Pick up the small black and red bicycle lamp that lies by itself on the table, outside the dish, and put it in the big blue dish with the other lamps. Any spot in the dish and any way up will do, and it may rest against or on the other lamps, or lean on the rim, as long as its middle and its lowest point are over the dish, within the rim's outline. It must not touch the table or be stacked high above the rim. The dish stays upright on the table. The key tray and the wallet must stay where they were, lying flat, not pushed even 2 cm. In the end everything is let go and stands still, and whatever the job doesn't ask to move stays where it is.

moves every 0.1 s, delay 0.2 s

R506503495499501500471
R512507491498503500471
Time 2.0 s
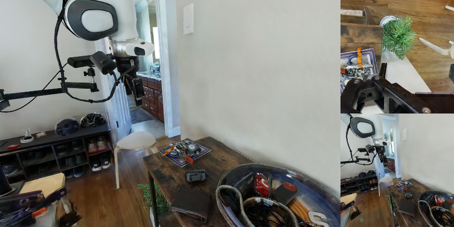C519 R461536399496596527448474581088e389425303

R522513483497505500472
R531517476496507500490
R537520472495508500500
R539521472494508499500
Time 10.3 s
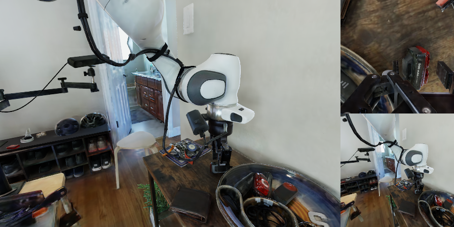C519 R532587368498600499497501600059e445454328

R502511502
R502510502
R502507502
R503504502
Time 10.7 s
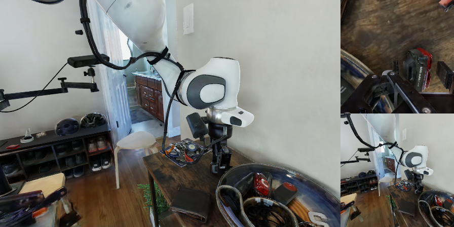C519 R532590368498600499497501600059e446455329

R503502502
R503501502
R502502502
R500502501
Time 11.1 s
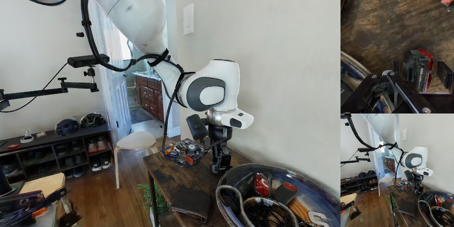C519 R532591368498600499496501600059e446456329

R499502500
hold
hold
R498499499
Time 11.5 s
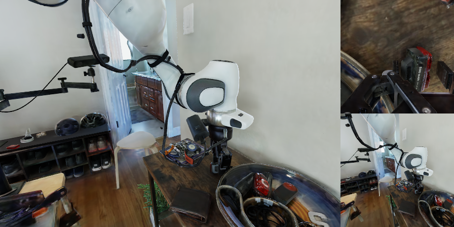C519 R533591369499600500496500600059e446456329

R498499499
R498499499
R498499499
R498499499
R499499499500501500460
R499499499500501500460
R499498499500501500460
R499498499500501500460
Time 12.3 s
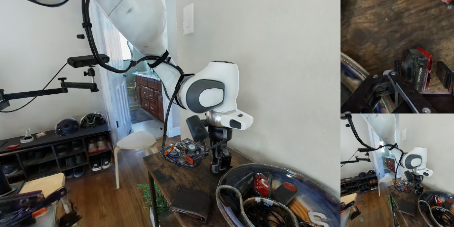C519 R533592369499600500496500600049e446456329

R499498499500501500460
R499498499500501500460
R499498499
R499498500
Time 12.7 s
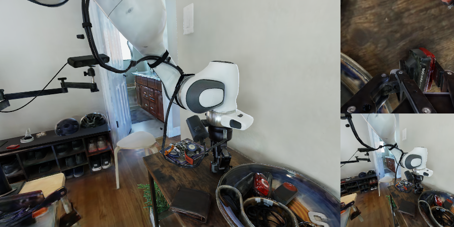C519 R533592369499600500496500600041e446456329

R499498500
R499498500
R497490499
R496482498
R496469498
R495460498
R496453496
R497451494
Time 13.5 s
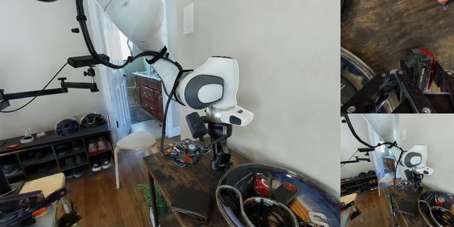C519 R533587369500600501496499600041e444453328

R503455487498499501490
R508460480498498501490
R516471471498497501490
R522480464498495501490
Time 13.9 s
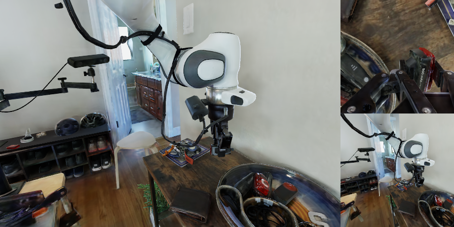C519 R533573368500600502497498600041e440447324

R527487461498494501490
R530492462498494501490
R532494464498494501490
R534495466498494502490
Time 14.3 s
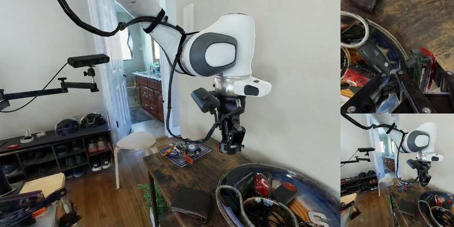C519 R538566358501600502495498600041e438445320

R536498467498494502490
R538501468498494502490
R539505468498494502490
R540507468498494502490
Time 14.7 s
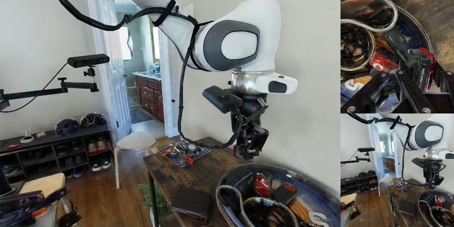C519 R545563346501600502491499600041e440445317

R540509468499494502490
R541509468499494502490
R540511468499494501490
R539512470499494501490
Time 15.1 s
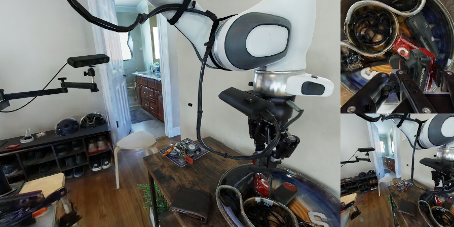C519 R553563336501600501487499599041e445448314

R531511479499495502490
R528513483499496502490
R525513486499496502490
R524513487499496502490
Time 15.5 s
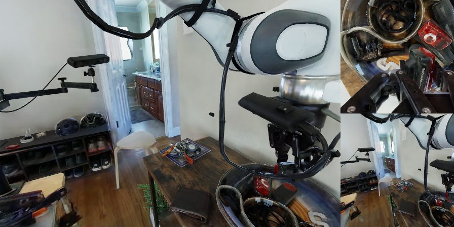C519 R561564326501600501485499599041e450453311

R522512487499496502490
R519510490499496502490
R517510492499496501490
R516510494499496501490
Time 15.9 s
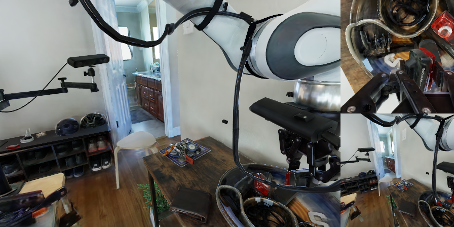C519 R565566322501600501483499599041e453456310

R515510494499496502490
R516511494499496502490
R516511493499497502490
R515511494499497501490
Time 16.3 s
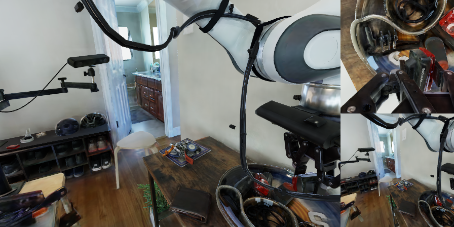C519 R566567320501600501482499598041e454458309

R513510496499497501490
R511508498499497501490
R510507500499497501490
R510506500499497501490
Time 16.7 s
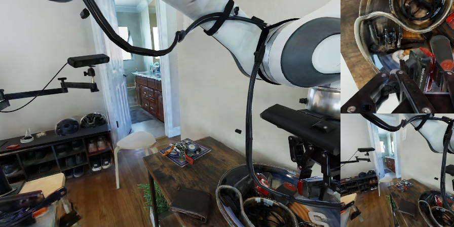C519 R568568318501600501482499598041e456460309

R510506500499497501490
R510505500
R510501501
R509497501
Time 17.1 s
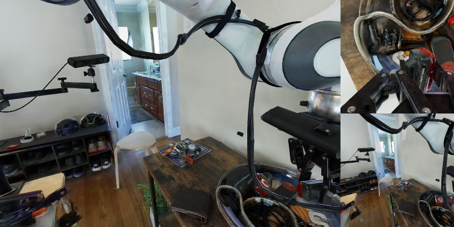C519 R568570318499600501480499598041e457461309

R506494502
R502494502
R500495501
R498498499
